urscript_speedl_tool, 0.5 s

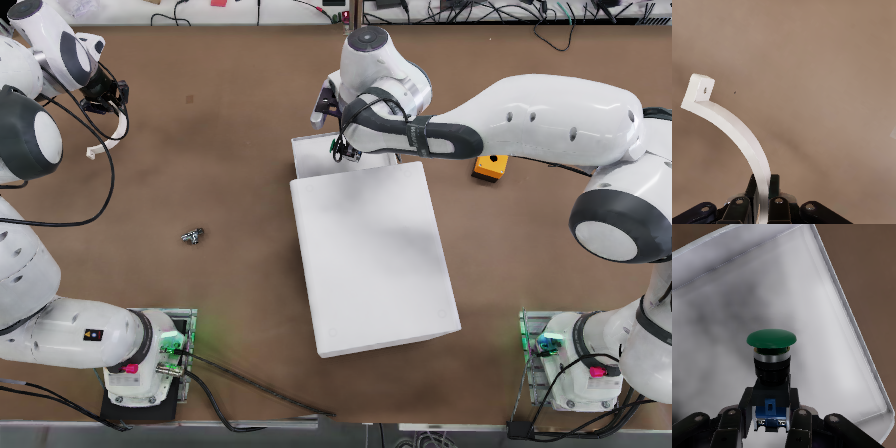R 30 890 489, -4 100 -7, 28 8 96, 30. L -616 948 649, 0 100 0, 84 0 54, 8. Camera 1056, -2 95 32, 100 2 0

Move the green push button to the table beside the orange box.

speedl(in_tool([-0.001, -0.001, 0.003, -0.01, -0.01, 0.00]), a=5) # right
rq_move(255) # right
speedl(in_tool([0.000, 0.000, 0.000, 0.00, 0.00, 0.00]), a=5) # left
rq_move(254) # left
